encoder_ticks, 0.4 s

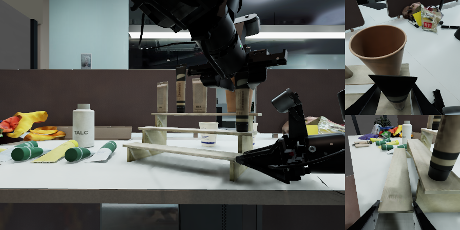R joints 8 120 18 89 -49 -10, 317 -134 39, 54 83 -17, 84 -55 -1, 49. L joints -57 114 83 9 -22 -7, 377 -142 174, 77 -51 -38, -55 -83 0, 39. Camera -38 -5 116, 100 2 0, 2 -100 0
2141,3410,2253,3064,1485,1929,49,1399,3345,2988,2150,1799,1973,39

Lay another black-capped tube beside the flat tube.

2141,3410,2253,3064,1485,1929,42,1399,3345,2993,2143,1799,1973,22
